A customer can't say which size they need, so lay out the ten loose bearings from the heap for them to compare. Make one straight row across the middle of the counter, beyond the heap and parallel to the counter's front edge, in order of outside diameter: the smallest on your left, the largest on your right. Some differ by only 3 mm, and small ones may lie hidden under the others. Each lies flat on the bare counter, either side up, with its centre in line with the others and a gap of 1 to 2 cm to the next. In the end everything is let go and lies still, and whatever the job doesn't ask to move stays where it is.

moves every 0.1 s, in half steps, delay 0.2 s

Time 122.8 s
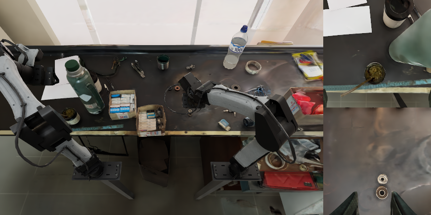C558 R536690371498589545600503498034 L386638364501589546600498502098

R516576490489496494500
R516576490488498494500
R518574487486498493500
R516566486488498494500
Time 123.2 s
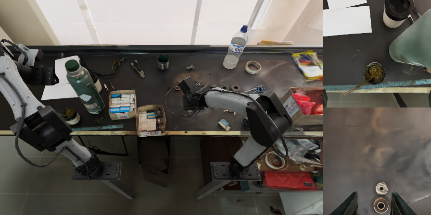C558 R537697373499589545600502498034 L386638364501589546600498502098

R516560486489498494500
R517556484489498494500
R515556488489498494500
R513554489488498494500
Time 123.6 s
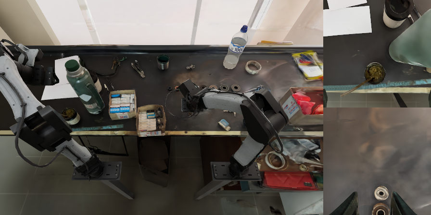C558 R537702373499590544600502498034 L386638364501589546600498502098

R512554490488498494500
R512548490489498494500
R512538490491498495500
R513534489491498495500
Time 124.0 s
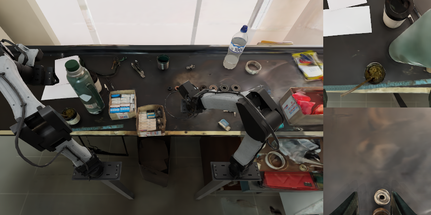C558 R537705374500590543600501498034 L386638364501589546600498502098

R513534489491498495500
R513534489491498495500
R513534489491498495500
R514530487491498495500
R510520489495498497500
